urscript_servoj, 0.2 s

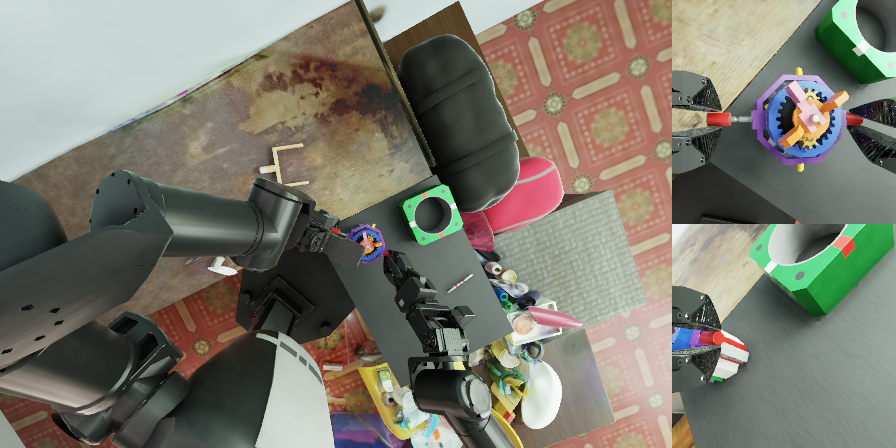R joints 97 -123 -83 -132 155 -38 -30, 389 -42 87, 18 54 -82, -90 -26 -36, 14. L joints 37 158 17 -131 104 11 -1, 341 116 83, 10 -31 -95, -96 -29 -1, 14. Camera 416 173 819, -8 -7 -99, 66 -75 0
servoj([1.6903, -2.1382, -1.4402, -2.3020, 2.6993, -0.6573, -0.5155]) # right
rq_move(218) # right
servoj([0.6498, 2.7496, 0.2916, -2.2942, 1.8185, 0.1961, -0.0214]) # left
rq_move(218) # left

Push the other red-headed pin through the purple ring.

rq_move(255) # right
servoj([0.6470, 2.7491, 0.2967, -2.2934, 1.8231, 0.1973, -0.0244]) # left
rq_move(255) # left
